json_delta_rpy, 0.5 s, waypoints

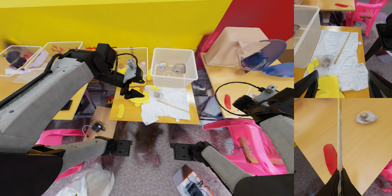R 255 -477 86, 56 -48 -67, -66 -75 -1, 5. L 267 57 182, 4 -81 -58, -100 -5 1, 75. Camera 57 10 509, 44 6 -90, 5 -100 -4

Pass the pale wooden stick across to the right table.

{"right": {"position": {"x": -4.0, "y": -126.7, "z": -24.4}, "rotation": {"roll": -1.6, "pitch": -0.2, "yaw": -41.1}, "grip": 0.00}, "left": {"position": {"x": 0.0, "y": -0.1, "z": -0.2}}}
